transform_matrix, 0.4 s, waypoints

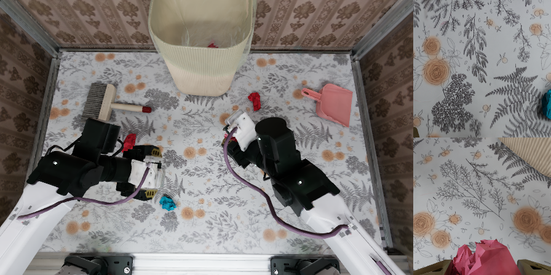R 368 -81 174, 54 48 -69, 69 -72 4, 35. L 272 124 152, 1 -60 -80, -99 9 -9, 79. Camera 214 -14 750, 25 0 -97, 1 -100 0
right matrix: 0.479 0.692 0.540 0.368 0.502 -0.721 0.479 -0.081 0.720 0.041 -0.692 0.174; gripper: 0.035
left matrix: -0.128 -0.992 0.015 0.272 -0.798 0.094 -0.595 0.124 0.589 -0.088 -0.803 0.152; gripper: 0.079

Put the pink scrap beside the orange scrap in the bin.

right matrix: 0.375 0.547 0.748 0.415 0.286 -0.836 0.468 -0.094 0.882 0.038 -0.470 0.317; gripper: 0.000
left matrix: -0.296 -0.941 -0.167 0.202 -0.817 0.340 -0.467 0.139 0.495 -0.002 -0.869 0.086; gripper: 0.080
